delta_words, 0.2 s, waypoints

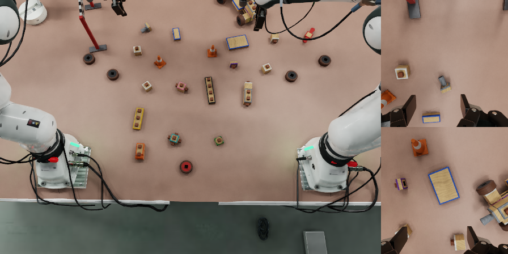R 273 959 777, -1 100 -3, 14 3 99, 89. L -280 945 839, 17 98 8, -13 -6 99, 68. Camera 1123, 0 95 31, 100 0 0

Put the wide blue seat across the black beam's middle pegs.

R left 46 down 52 away 10 tipaway 2 ccw 15 L right 45 down 55 away 15 tipnear 1 ccw 18 tipright 4 close 1
